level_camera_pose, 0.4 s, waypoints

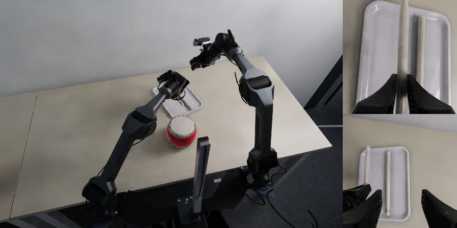R 130 689 854, -37 87 33, 85 18 49, 54. L 10 820 793, -5 87 49, 84 -23 50, 13. Camera 895, 0 78 63, 100 0 0
R533672463463587533585518549054 L502705448495587549584477550013

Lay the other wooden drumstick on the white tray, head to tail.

R533672463463587533585518549055 L504712448495587549584477549000
